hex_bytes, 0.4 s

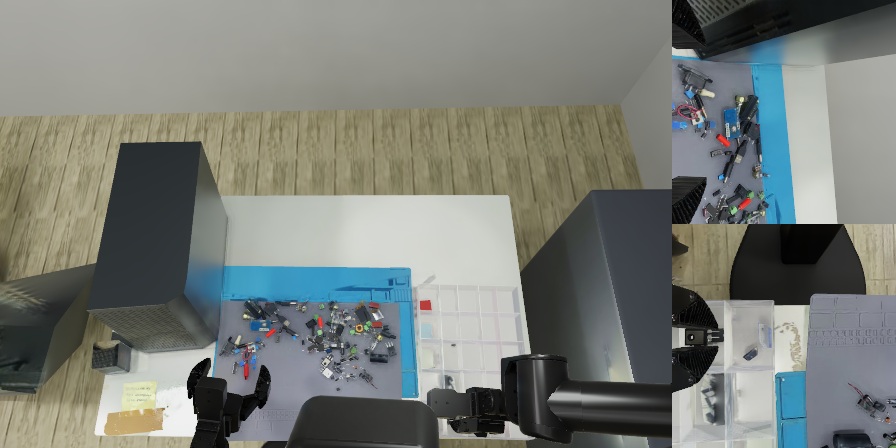R 240 1210 117, -20 98 1, 5 0 100, 14. L -217 1156 222, 9 57 82, 99 2 -13, 105. Camera 1263, -1 91 42, 100 1 0

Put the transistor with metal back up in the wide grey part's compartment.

7E07FC896800800800EDD800800800800800800000
